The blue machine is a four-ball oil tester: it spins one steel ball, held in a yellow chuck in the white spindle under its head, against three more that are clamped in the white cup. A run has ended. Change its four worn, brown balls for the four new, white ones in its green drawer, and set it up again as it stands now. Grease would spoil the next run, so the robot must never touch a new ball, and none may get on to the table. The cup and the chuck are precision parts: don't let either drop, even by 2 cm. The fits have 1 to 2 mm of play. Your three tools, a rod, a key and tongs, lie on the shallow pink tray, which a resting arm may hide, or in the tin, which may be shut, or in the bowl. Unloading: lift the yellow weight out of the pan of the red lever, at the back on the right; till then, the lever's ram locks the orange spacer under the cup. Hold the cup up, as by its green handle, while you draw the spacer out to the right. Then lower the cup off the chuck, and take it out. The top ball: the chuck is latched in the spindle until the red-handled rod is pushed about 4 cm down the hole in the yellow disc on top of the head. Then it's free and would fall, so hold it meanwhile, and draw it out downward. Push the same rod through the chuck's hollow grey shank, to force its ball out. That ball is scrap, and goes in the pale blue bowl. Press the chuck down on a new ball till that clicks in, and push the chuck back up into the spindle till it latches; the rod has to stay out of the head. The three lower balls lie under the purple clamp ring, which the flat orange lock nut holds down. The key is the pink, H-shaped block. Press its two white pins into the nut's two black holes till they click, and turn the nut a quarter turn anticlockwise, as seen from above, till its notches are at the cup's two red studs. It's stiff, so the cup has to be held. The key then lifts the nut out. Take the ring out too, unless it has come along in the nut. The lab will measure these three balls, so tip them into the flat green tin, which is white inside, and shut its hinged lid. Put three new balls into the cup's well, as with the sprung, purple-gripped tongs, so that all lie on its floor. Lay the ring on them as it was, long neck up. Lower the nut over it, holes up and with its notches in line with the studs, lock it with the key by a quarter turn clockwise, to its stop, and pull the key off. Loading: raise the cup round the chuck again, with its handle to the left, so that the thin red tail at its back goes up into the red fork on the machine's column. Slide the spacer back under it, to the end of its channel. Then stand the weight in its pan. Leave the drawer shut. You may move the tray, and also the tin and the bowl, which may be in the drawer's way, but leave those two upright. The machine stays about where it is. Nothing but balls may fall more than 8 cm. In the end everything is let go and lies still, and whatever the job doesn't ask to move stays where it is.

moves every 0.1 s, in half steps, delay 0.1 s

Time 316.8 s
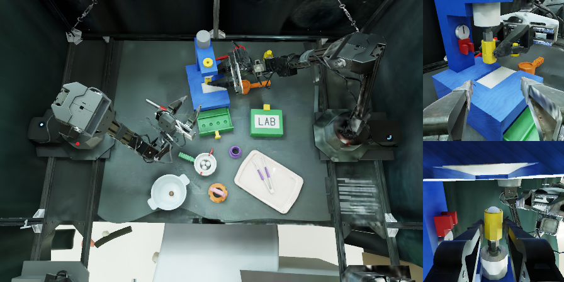C574 R498716367402513483516497401024 L488716347558495581581499442050

R499480502
R499484502
R499482502
R499484502
R499484502
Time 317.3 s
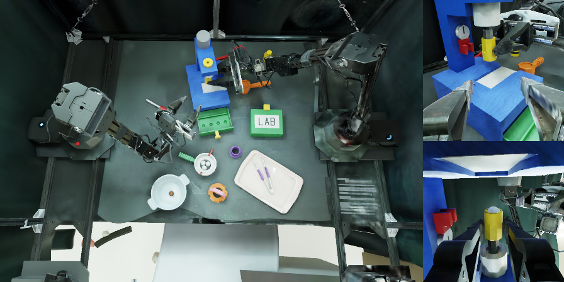C574 R498714367402513483517497401024 L488716347558495581581499442050

R499488502
R499492502
R499496502
hold
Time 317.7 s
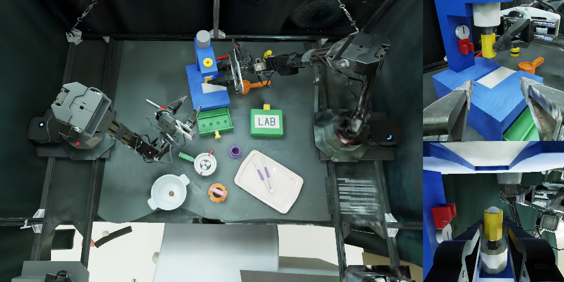C574 R498713367402512483517498401024 L488716347558495581581499442050

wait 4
R502502501
R500502500501500498490
R501504498
R501502498
R500498500
R501494498
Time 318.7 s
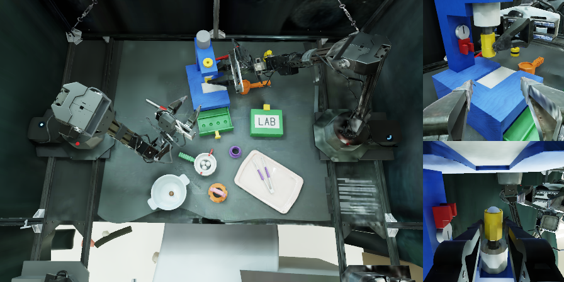C574 R498713367402513484516498401024 L488716347558495581581499442050

R500492500
R499492498
R501494498
R500494500
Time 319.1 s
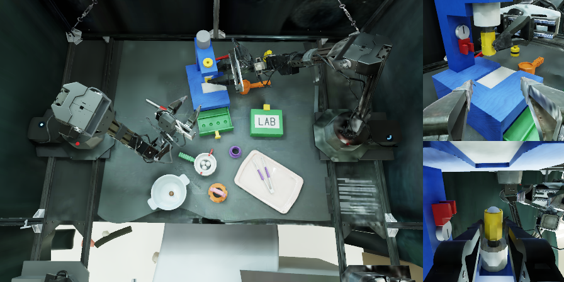C574 R498712367402513484516498401024 L488716347558495581581499442050

R500490500
R500490500
R499490498
R499486498
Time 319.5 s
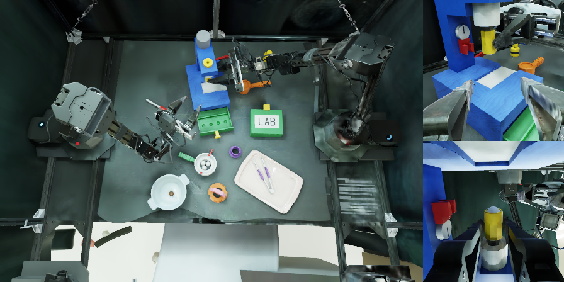C574 R498712367402513484516498401024 L488716347558495581581499442050

R500484500
R499486498
R499482498
R498482499
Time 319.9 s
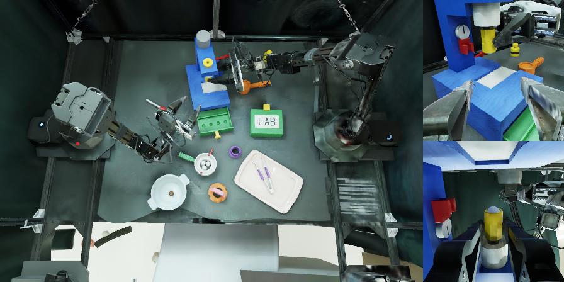C574 R498711367402514484516497401024 L488716347558495581581499442050

R499480498
R500482500
R500486500
R499488498
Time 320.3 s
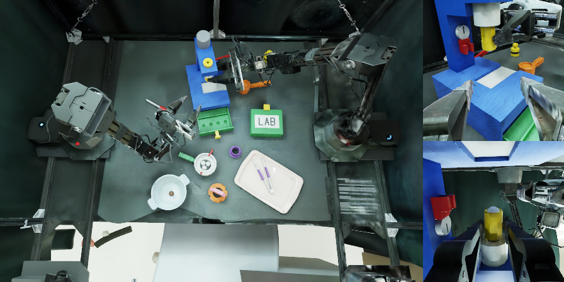C574 R498710367402514484516497401024 L488716347558495581581499442050

R499488498
R499488498
R500490500
R500490500
R500490500
R499492498
R499492498
R499492498
R500492500
R500492500
R500492500
R498492499
R498492499
R501494498
R498492499
R498496499
R500500500
R500504500
R500506500
R498510499
R500514500
R498510499
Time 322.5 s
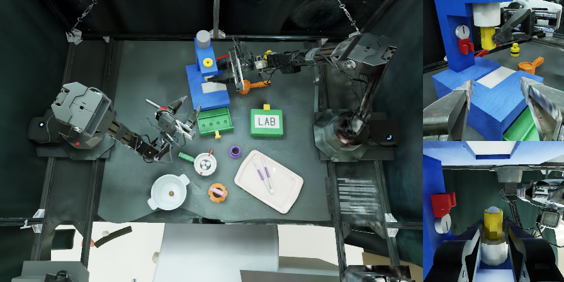C574 R498709368402514484517499401024 L488716347558495581581499442050

R498512499
R498512499
R498512499
R501512498
R500514500
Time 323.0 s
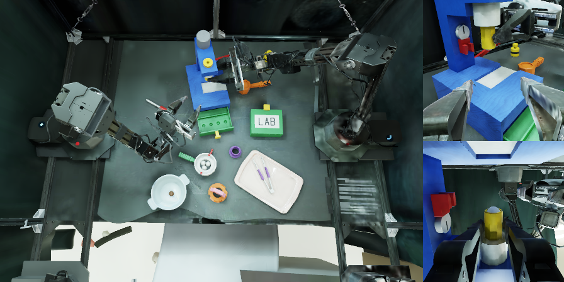C574 R498709368402513483517499401024 L488716347558495581581499442050

R499512498
R500510500
R501512498
R501510498
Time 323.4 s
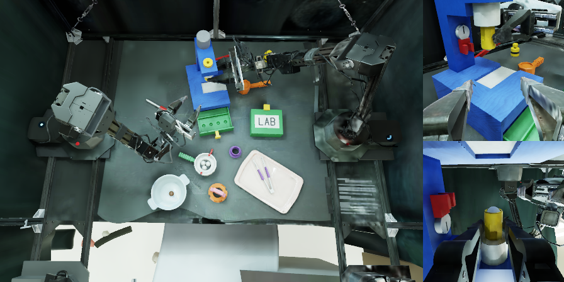C574 R498709368402511483517499401024 L488716347558495581581499442050

R500510500
R501510498
R500508500
R500508500
R500508500
R500508500
R501510498
R500508500
R500506500
R501508498
R500508500501500496517
R501504498501500496517
R501506496501500496512
hold
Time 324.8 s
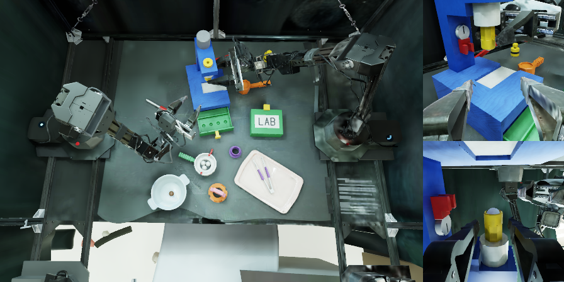C574 R498710368402513484516499401039 L488716347558495581581499442050

hold
hold
R532494503 L507506492489494503494
R560488510 L514510481477488506494
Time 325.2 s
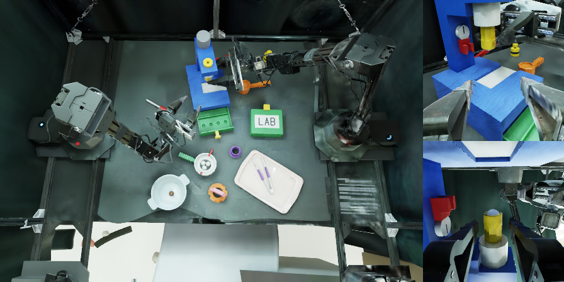C574 R498711366402514483517499402039 L488717348557497582582499443048

R568484516 L517510478474488505500
R560492522506512493500 L522506467468488503494
R551498517512518487500 L527508464463484504494
R537506509516524480500 L531508459459482504491
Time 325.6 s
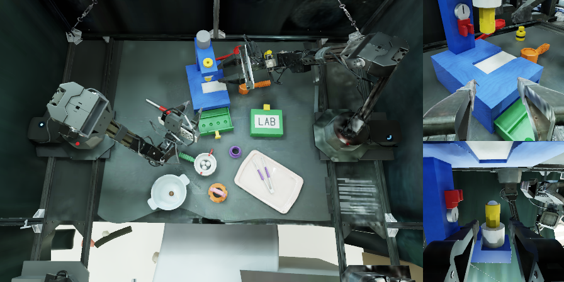C574 R508709369402517488513501401039 L490721344549514586587495452039

R527512506520530475500 L532510457457480506493
R525520495519530470500 L530508455455480505490
R525524487519528466500 L530508455455480503493
R533528481517524463505 L532506457455480503491
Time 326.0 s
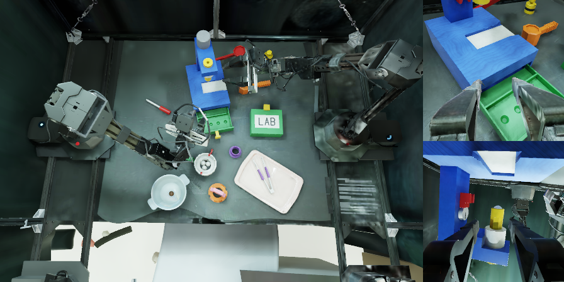C574 R512711369405531505498512401039 L494724338537535586593490464029

R539530476516522461505 L534506458457480504494
R543532467513520458500 L532508462457480504490
R548536460509518457500 L532512464458480506493
R551536448506510454500 L534512464457478506491
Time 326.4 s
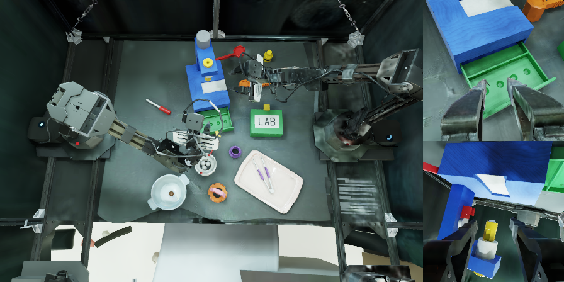C574 R518715365417551521490523403043 L498727331525558578597487478017

R555538441502508452500 L534512464457478506494
R555532435500502452500 L533510466458478506494
R552530432497498453500 L531508467461480505500
R536520448495500469500 L524502476472486502500
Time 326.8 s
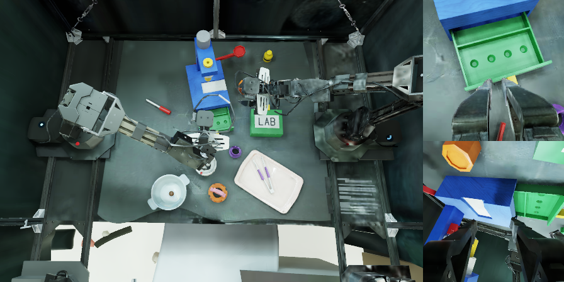C574 R529722352438575524496528404043 L503731323510579561599490496004

R528508450496498472500 L526502476472486502496
R531506445495494469500 L529502473470484503500
R525504451495494474500 L525500478474486503500
R525502445495490474505 L525500478472486502500
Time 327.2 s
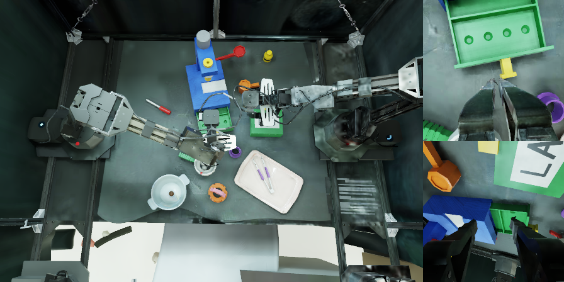C574 R535724342452586520503524403043 L505733319502588548600495506000

R530500440495488469505 L529500473468484501500
R524498447495490474500 L527498479473488500500
R526494443494488473500 L525506487477488499500
R531492438492486470500 L522516490479490500500
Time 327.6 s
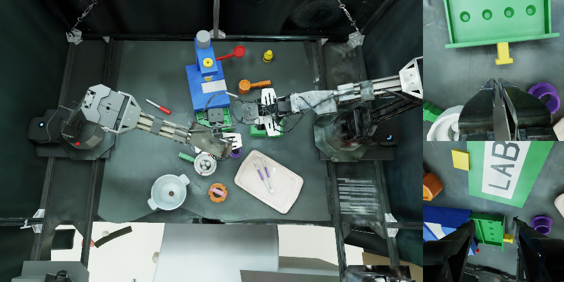C574 R541724332466593514513519403048 L508736315495594534599500515000

R526494447493488475500 L519514493484492499500
R527492444494486473500 L517516507490496497500
R531490438492482470500 L513522519495498494500
R524492447493484475500 L510518522497500495500
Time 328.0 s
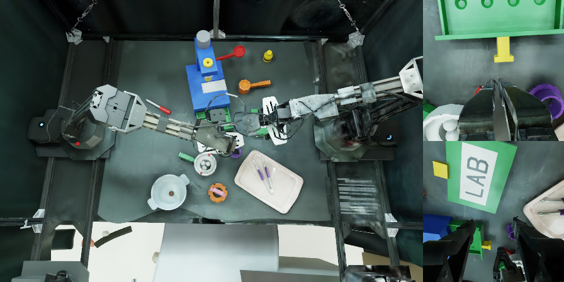C574 R547723322482598507524511404048 L509741315493596528598502518000

R527490445492484472500 L503508532
R530486440490482470500 L501498540
R526488449493484475500 L502494536
R512494472496490486500 L501486546
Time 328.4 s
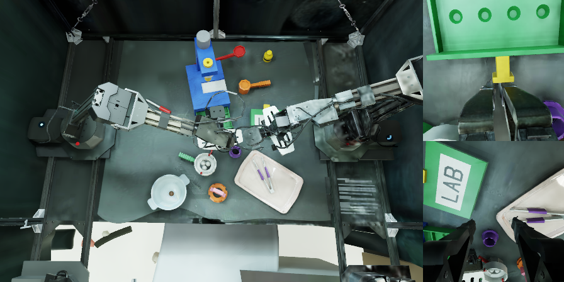C574 R553720312497600500534501406048 L508744320492596527598503518000

R502500492500496494500 L498482556500500494500
L498478568500498494500
R494502500 L498478575500496494500
R496502501 L500476571500498492500
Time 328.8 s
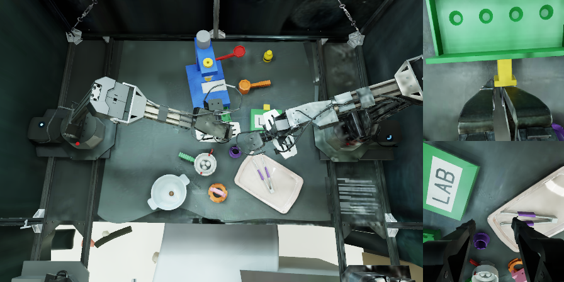C574 R554720311499600500535500406048 L506745328492596527598504518000

R494502500 L499478565502498492500
R496500501 L502478551500500494500
L503478539
L505476531500500494500
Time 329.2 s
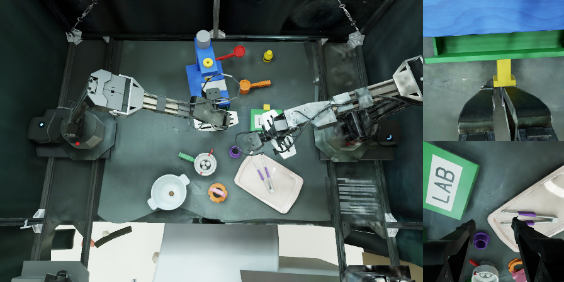C574 R553720311499600500536500407048 L505745336492596526598503518000

L506476529502498494500
L504476528502498494500
L505478531502500494500
L507476525500500492500
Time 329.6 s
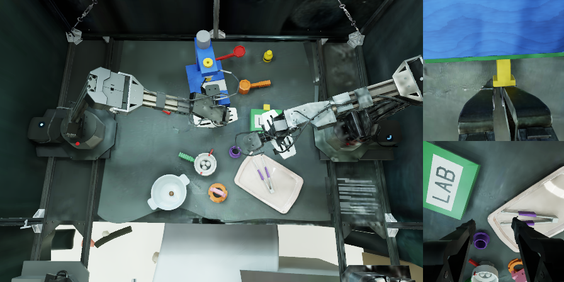C574 R553720311500600500536500407048 L504745339492596527598504518000

L509476519500500492500
L507478511500498494500
L509476505502496494500
L511476499502496494500
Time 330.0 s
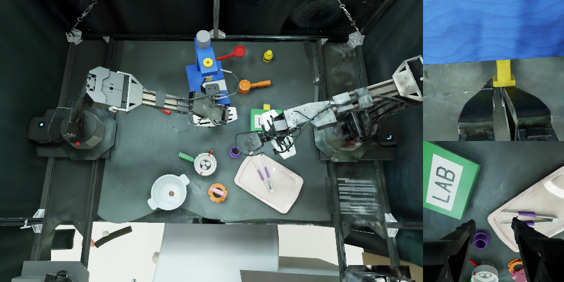C574 R553720311500600500536500407048 L504745339492596526598503517000

L512478495502498494500
L516478490500500492500
L519478485500500492500
L519478485500500492500
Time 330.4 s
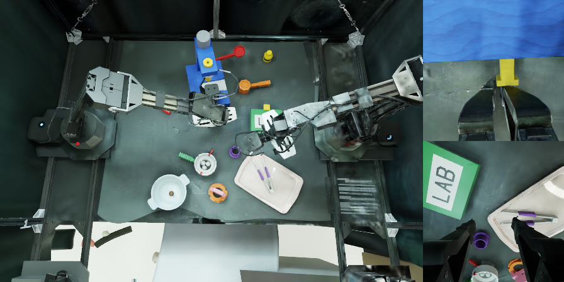C574 R553720311500600500536500407048 L504745338491596527598504519000

L519478487500500492500
L517480491500502492500
L516482496500502494500
L516480496500502494500
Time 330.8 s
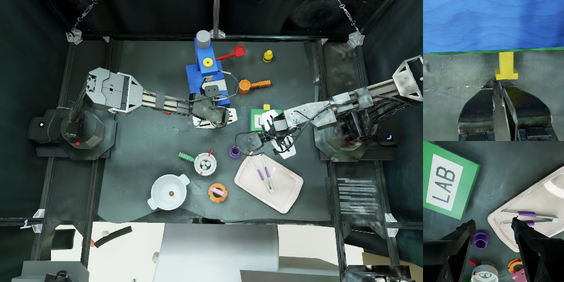C574 R553720311500600500536500407048 L504745337491596527598503519000

L516482496500500494500
L513484498
L509486497
L504490499
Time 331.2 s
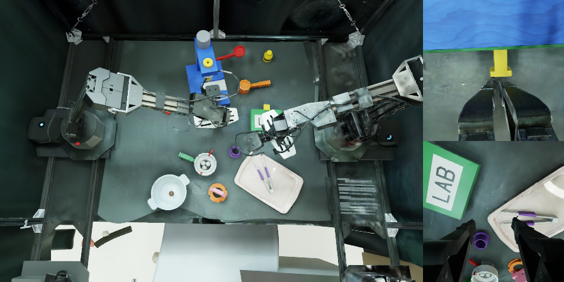C574 R553720311500600500536500407048 L505743337493596527598502519000

L502492499
L501494498
L502496501
hold
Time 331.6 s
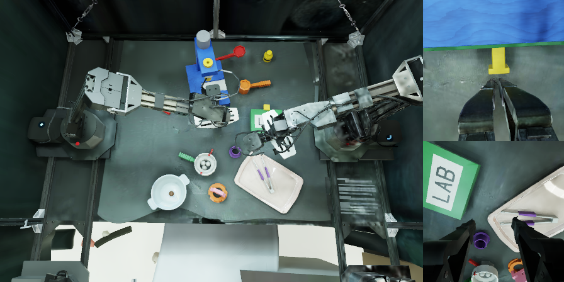C574 R553720311500600500536500407048 L506742337494596527598501519000

hold
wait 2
L502472492
L503442484
L503432482
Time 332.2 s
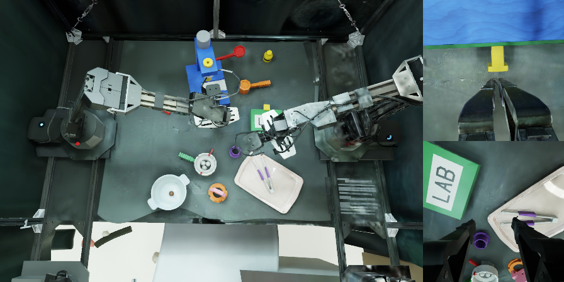C574 R553720311500600500536500407048 L506740336494596527598501519000

L507438483498512491514
L512444487497522482506
L515450492497532476500
L512462493499536475500
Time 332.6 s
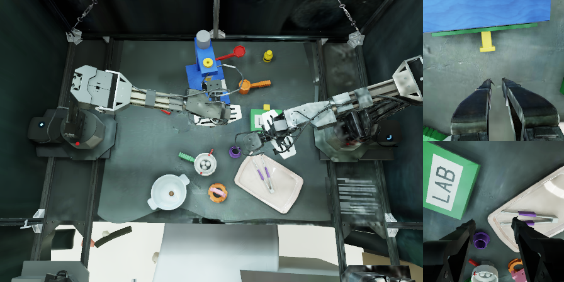C574 R553720311500600500536500407048 L509727333506597525599491509003

L512468493499536475506
L511470493502536473507
L509470490504538474507
L507472490506538475500
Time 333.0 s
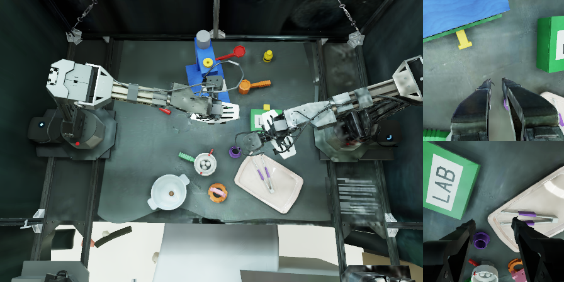C574 R553720311500600500536500407048 L512719331529593521596474487010

L505476489506538475505
L503478489507538475500
L502478488509536476505
L498480485509536476500
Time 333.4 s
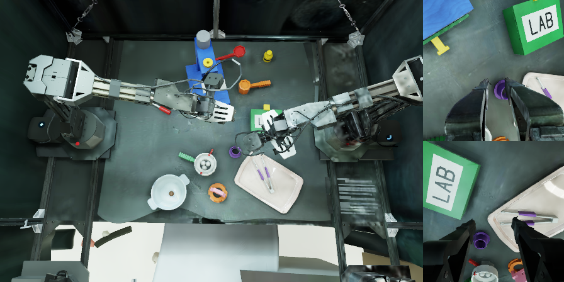C574 R553720311500600500536500407048 L514712329549586516584459465015

L498482485512536474505
L497486482514536475500
L495490482516536475505
L494492479516536475500
